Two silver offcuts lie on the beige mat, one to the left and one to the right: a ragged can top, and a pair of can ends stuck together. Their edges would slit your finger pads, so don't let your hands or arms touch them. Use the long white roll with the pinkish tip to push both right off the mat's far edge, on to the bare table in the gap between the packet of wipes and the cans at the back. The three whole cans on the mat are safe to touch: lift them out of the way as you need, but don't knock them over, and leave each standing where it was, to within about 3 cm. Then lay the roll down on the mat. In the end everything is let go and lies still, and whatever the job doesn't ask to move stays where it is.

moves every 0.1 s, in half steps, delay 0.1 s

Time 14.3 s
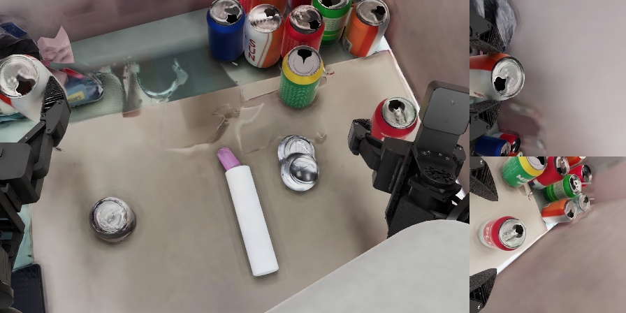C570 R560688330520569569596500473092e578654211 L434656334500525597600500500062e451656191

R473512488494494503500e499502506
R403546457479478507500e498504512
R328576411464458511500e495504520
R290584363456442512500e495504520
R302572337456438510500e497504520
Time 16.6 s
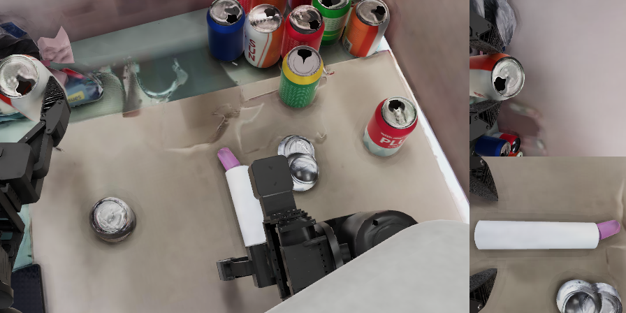C570 R508720287487597519597508524090e576656227 L434656334500525597600500500062e451656191

R500500500500500500460
R500500502500500500460
R500500500500500500460
R500500500500500500460
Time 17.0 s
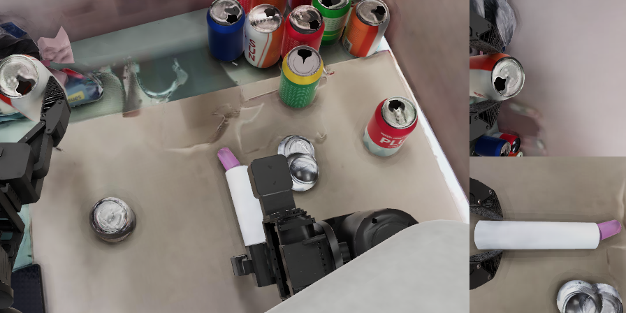C570 R508720287488597519597508524038e576656227 L434656334500525597600500500062e451656191

R498500500500500502468
R498500500500500502469
R502500500500500500469
R498484500504498503490
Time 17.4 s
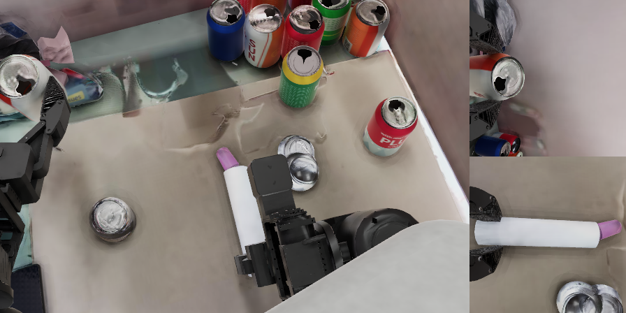C570 R508720287487597519597508524032e576656227 L434656334500525597600500500062e451656191

R494468497505498505490
R475442491513492510490
R457426486521486513490e545496512
R452432484520484515490e551494523
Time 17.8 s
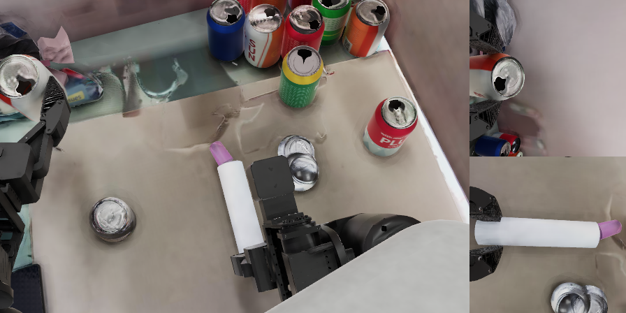C570 R505711287482595525595511528032e578656226 L434656334500525597600500500062e451656191

R458446484519482513490
R475468491509490507490
R491488495
hold
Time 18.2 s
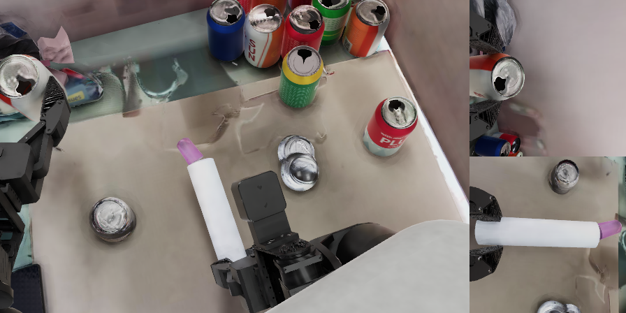C570 R498703284473591532592514537032e584655228 L434656334500525597600500500062e451656191

hold
hold
R484498500504492501490e494502511
R444498497510472501490e485502540
R401500487518446502490e472500577
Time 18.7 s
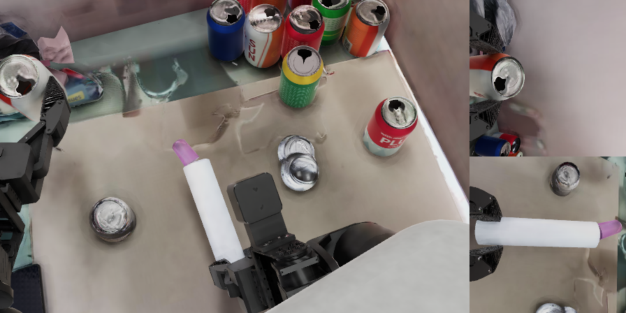C570 R495703284471590532590513542031e583655231 L434656334500525597600500500062e451656191

R386508477523426497490e462494604
R407526472524416487490e456484619
R446544481525418475490e456472619
R488554498524430469490e462464608
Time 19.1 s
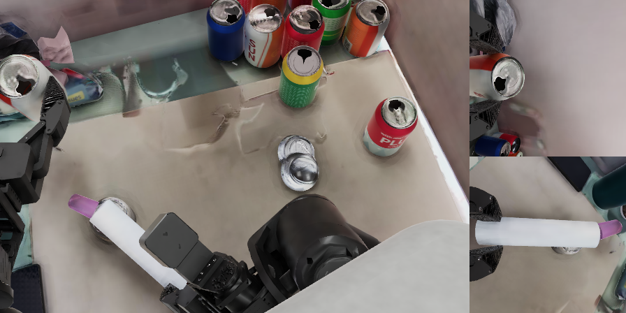C570 R476707278460588526556501583031e576653249 L434656334500525597600500500062e451656191

R516550514520446468490e472466587
R523534521515468478490e483474554
R512512516507488491490e495488524
R503502504
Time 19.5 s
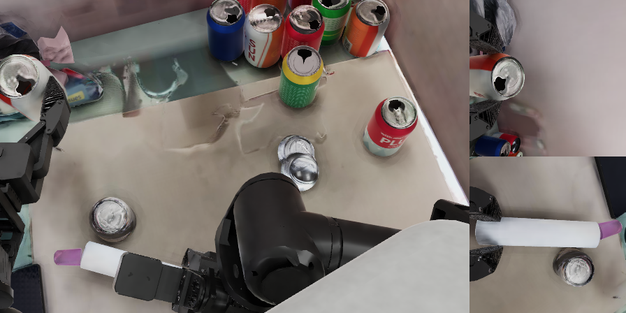C570 R478715280468591525525483595031e571648264 L434656334500525597600500500062e451656191

hold
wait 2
R502502500495496495490
R502504500489492492490
R498502512483486488490
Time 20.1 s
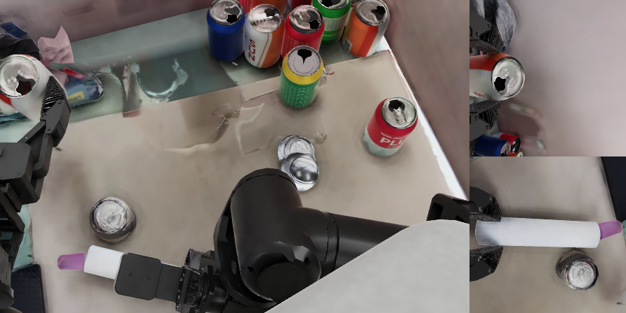C570 R479716279470593521521485596031e569646267 L434656334500525597600500500062e451656191

R502504518478480483490e462434592
R502500531484484486490e470426593
R508500547493488489490
R506502533497492494490
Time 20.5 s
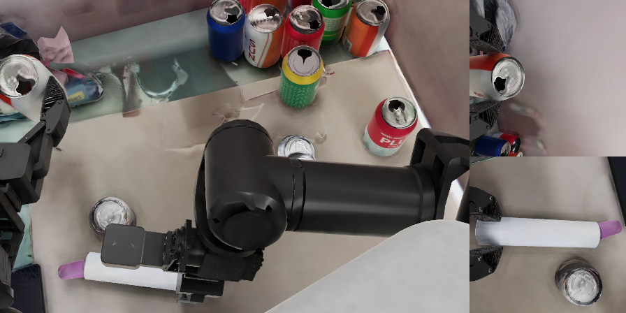C570 R479717281477597504509498600031e564636281 L434656334500525597600500500062e451656191

R504502531
R502500529e497458536
R504500533e499452540
R509500538
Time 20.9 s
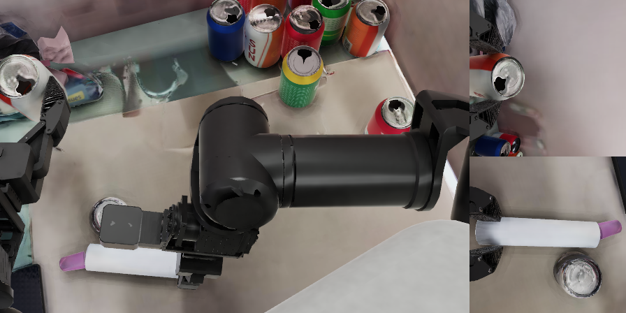C570 R479717287478598502507499600031e562629287 L434656334500525597600500500062e451656191

R508500529500500498490
R502500529
R503500537500500500490e497466522
R504500535e497464524
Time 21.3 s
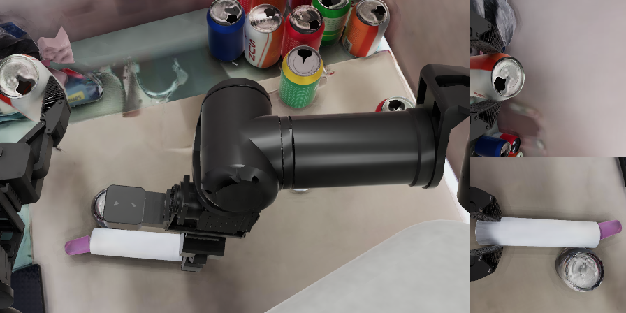C570 R480717292479598502507500600031e562624291 L434656334500525597600500500062e451656191

R507500537
R505500525
R503500525500498500490
R503500527502498500490
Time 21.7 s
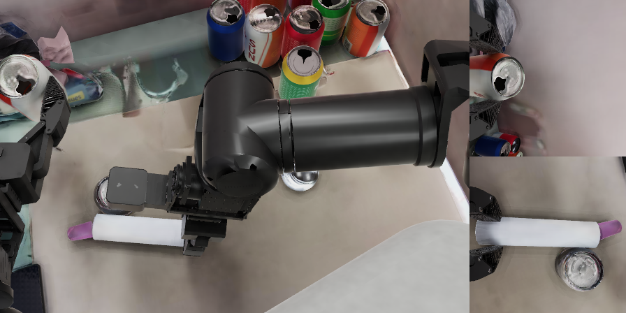C570 R481717298479598501506500600031e562619295 L434656334500525597600500500062e451656191

R505500535
R504500531502500498490
R504500535504500499490
R499498524
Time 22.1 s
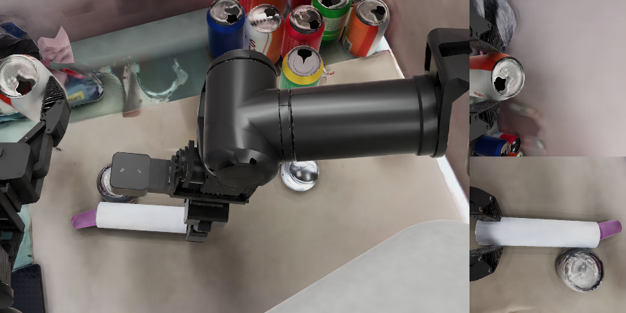C570 R482718304480598503505498600031e562617296 L434656334500525597600500500062e451656191

R499498520504498501490
R499500526506498501490
R500500532506500501490
R502500531506500499490
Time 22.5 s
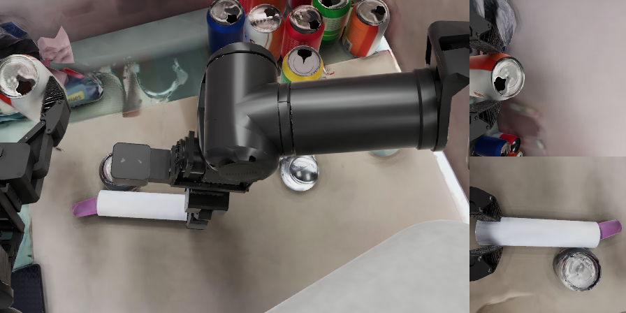C570 R482717309480598506504495600031e561615297 L434656334500525597600500500062e451656191

R502498531506498499490
R499498520
R499498522506500501490
R499500526508500501490
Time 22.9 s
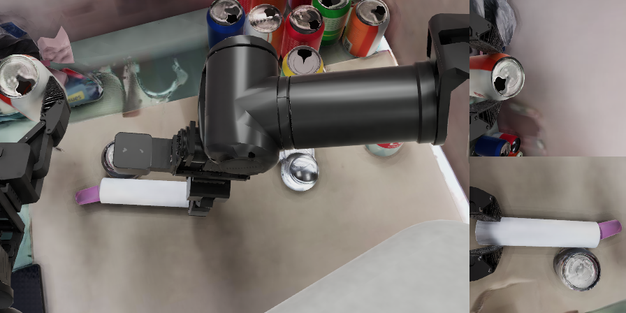C570 R482717314480598509504491600031e561614297 L434656334500525597600500500062e451656191

R500500532510498499490
R502500533510498499490
R500498530510498499490
R499498520508500501490
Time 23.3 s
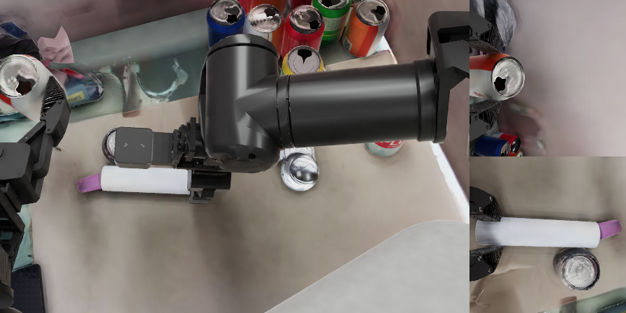C570 R482717320480597515503485599031e561613297 L434656334500525597600500500062e451656191

R499498524510500501490
R499500526510500499490
R502502529512500500490
R500500530514498500490
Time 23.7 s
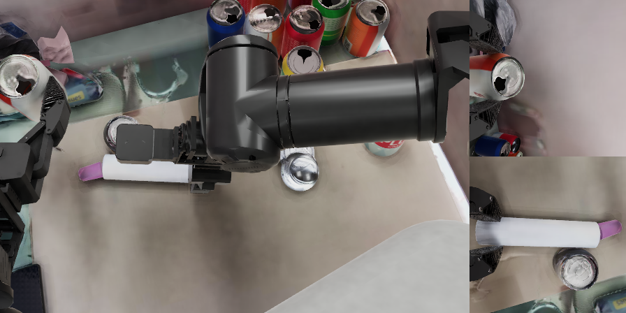C570 R483717325480596522503478597031e561613297 L434656334500525597600500500062e451656191

R500500528512498500490
R502502518508498499490
R501498524512500500490
R500496530516500498490
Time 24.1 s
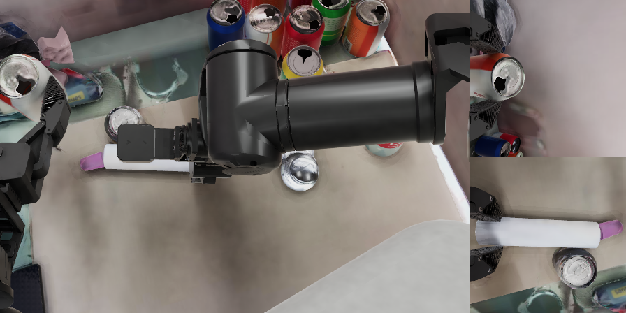C570 R483717330480593530502470595031e560613297 L434656334500525597600500500062e451656191

R499500522512498498490
R499500520512498500490
R501500526516500500490e501516492
R501500524514500498490
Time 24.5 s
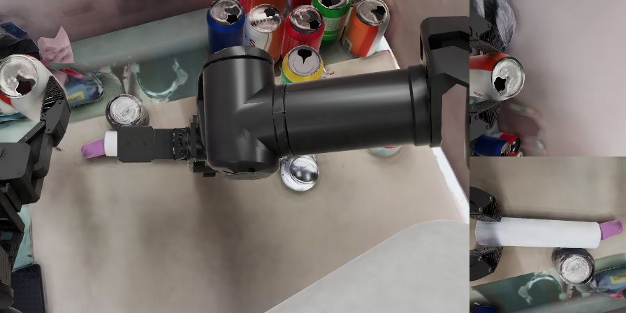C570 R483716336481590539501460592031e560614297 L434656334500525597600500500062e451656191

R499500520512498498490
R498496528518498500490
R501498524516500500490
R502502518514498498490
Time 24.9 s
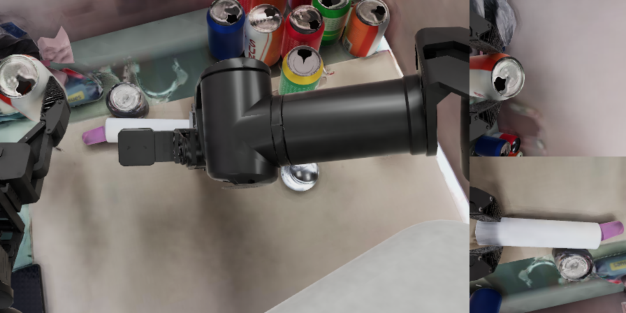C570 R483716342482585549500450587031e559616296 L434656334500525597600500500062e451656191

R501498526518498498490
R499500522516498500490
R499500522518500500490
R499498526520500499490
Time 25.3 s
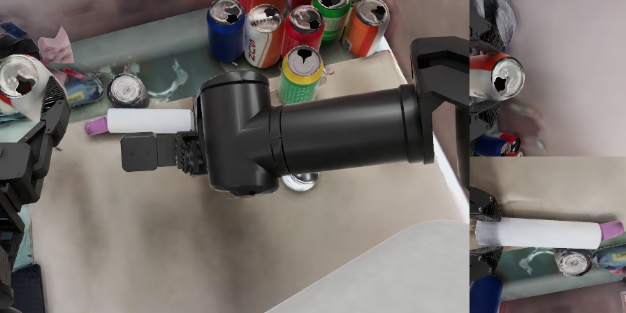C570 R484715347482578559499440580031e559618295 L434656334500525597600500500062e451656191

R498502516514498500490
R498500518516498500490e502522486
R501500524522498501490e500528482
R502504516516500500490
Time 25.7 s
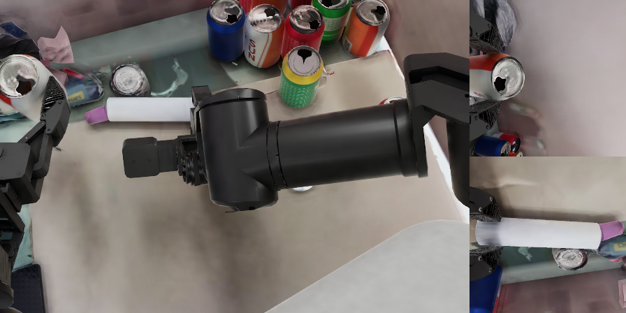C570 R483714353481569569498429570031e558621292 L434656334500525597600500500062e451656191

R500502516516500500490
R497496524522498501490
R501502520520498501490
R507476495514504502490
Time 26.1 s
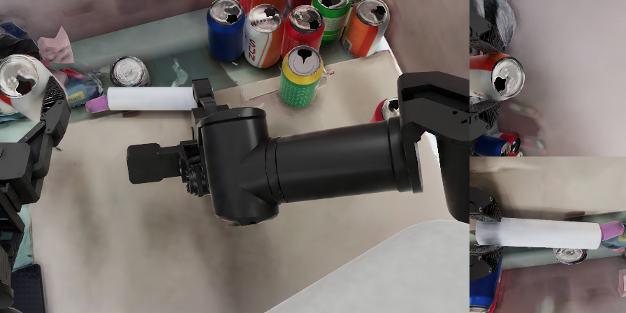C570 R483714358480559578498420560031e557625290 L434656334500525597600500500062e451656191

R510446473512510504490
R510426473517516508490
R519424480523522511490
R526430485523526509490
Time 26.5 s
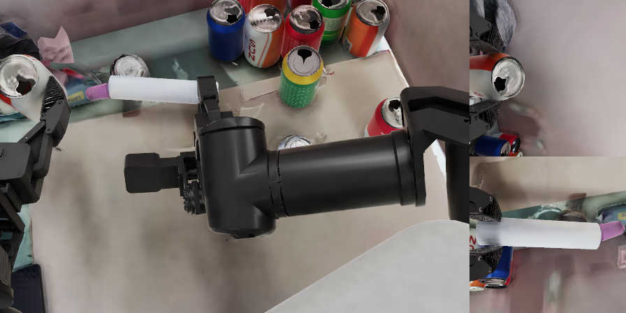C570 R487702355487547587505412548031e559628287 L434656334500525597600500500062e451656191

R528436488524526505490
R521446491522522503490
R519458492516520500490
R512478498508512499490
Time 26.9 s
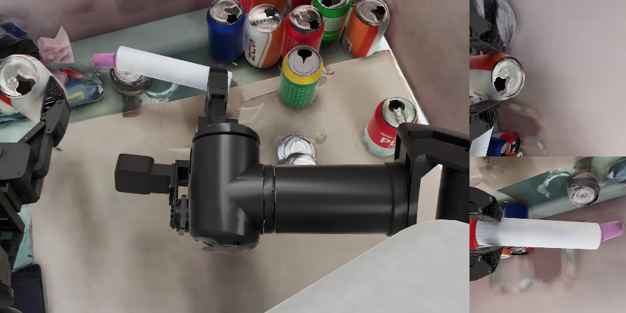C570 R492688354501531595513406531031e558635281 L434656334500525597600500500062e451656191

R502496498
hold
hold
hold
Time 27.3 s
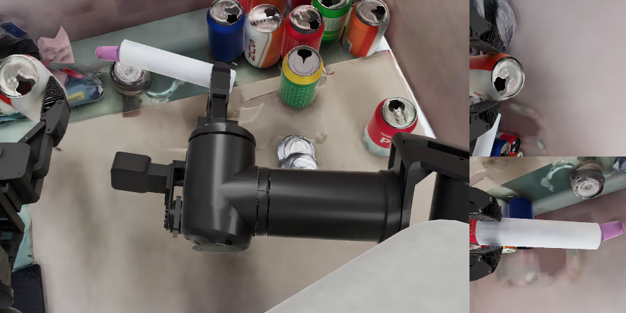C570 R493687353504529596514405528031e556637279 L434656334500525597600500500062e451656191

R497506492497500504490e503504494
R486524468488502515490e504514484
R473550432476506529490e508528469
R463566400464510542490e512540451
R456568377455514551490e517548434
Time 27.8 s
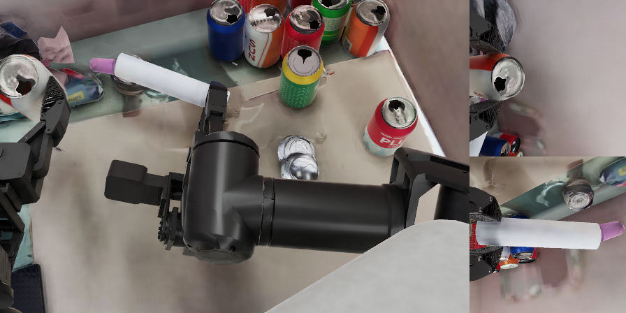C570 R490693344502540591528412538031e558640274 L434656334500525597600500500062e451656191

R455560363450524560490e521552418
R462548358445534565490e527554405
R478534364443542567490e532550393
R499518383443550567490e538544382
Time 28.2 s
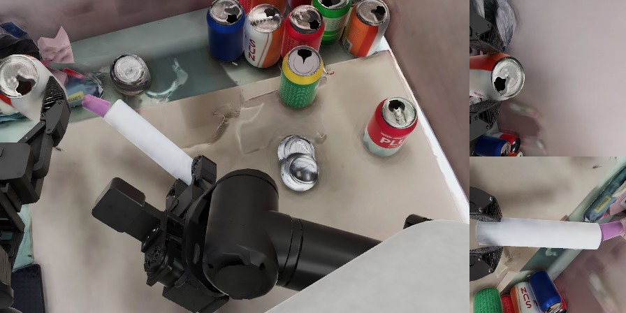C570 R481704317493569572569451554031e562650258 L434656334500525597600500500062e451656191

R523506400445558563490e541534374
R549500420448564556490e541522370
R573498435452568546490e539510372
R593498450457568539490e538498376
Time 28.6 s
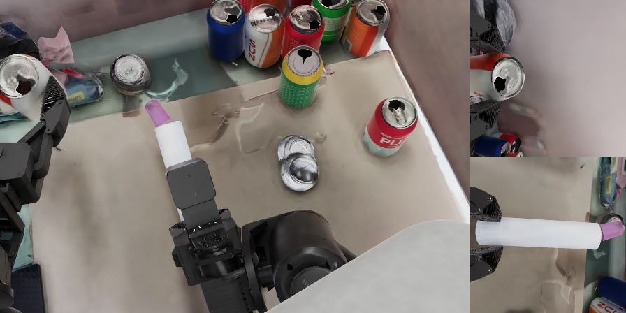C570 R486705299484587547596504526031e570656234 L434656334500525597600500500062e451656191

R607500456464564532490e540488380
R612502460471560524490e537480390
R606500463476552517490e530476407
R591498468480542512490e524476426
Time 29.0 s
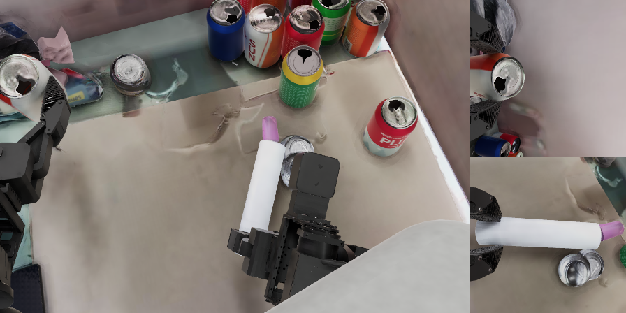C570 R507705290482593532594526478031e578654212 L434656334500525597600500500062e451656191

R570498477487530508490e517480446
R542498485492518503490e510486469
R515498494498506502490e504494488
R498496498
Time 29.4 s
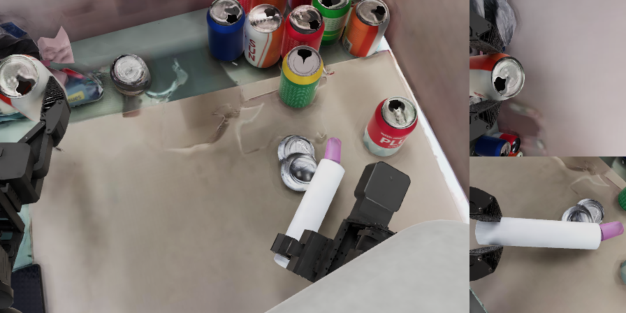C570 R520705286484595527587527459031e581650202 L434656334500525597600500500062e451656191

R496498499
hold
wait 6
R500506500501506504490
R500514502503512508490
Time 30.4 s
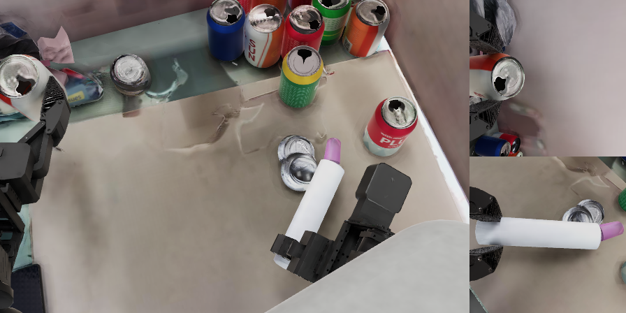C570 R519705287483594528587528459031e582650201 L434656334500525597600500500062e451656191

R502526498504518513490e535484478
R500530498508520515490e545480478
R499530490507512511490
R495530489505514511490
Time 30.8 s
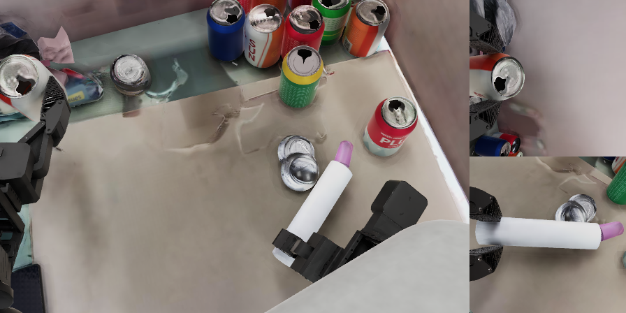C570 R519708289477590536577539450031e586647197 L434656334500525597600500500062e451656191

R496532497506518513490e520486484
R493530495506516513490e529490496
R488526496505510509490
R483522504505510507490
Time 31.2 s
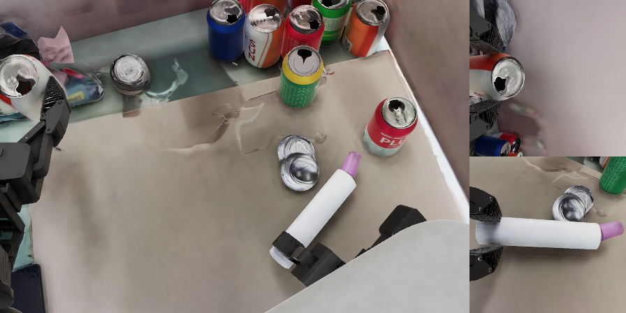C570 R518713290474586544567549444031e589645194 L434656334500525597600500500062e451656191

R485516508503508506490e508506515
R483510508e518514535
R478504515500498498490
R474500517
